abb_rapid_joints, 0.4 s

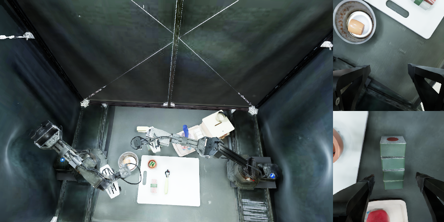R joints -15 51 -49 -1 88 -31, 140 82 65, 1 -1 -100, 95 32 0, 61. L joints -35 -26 36 10 75 -68, -102 267 174, 9 -16 -98, -87 -49 0, 58. Camera -189 37 1257, 42 -2 -91, 3 -100 3
T_ROB_R: MoveAbsJ [-14.5,50.6,-49.4,-1.1,87.7,-31.2], vmax, fine, tool0;
T_ROB_R: g_MoveTo 61.0;
T_ROB_L: MoveAbsJ [-35.0,-25.8,35.9,10.3,75.2,-67.8], vmax, fine, tool0;
T_ROB_L: g_MoveTo 58.4;

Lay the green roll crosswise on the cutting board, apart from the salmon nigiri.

T_ROB_R: MoveAbsJ [-14.5,50.6,-47.8,-1.1,86.1,-31.3], vmax, fine, tool0;
T_ROB_R: g_MoveTo 61.6;
T_ROB_L: g_MoveTo 58.6;
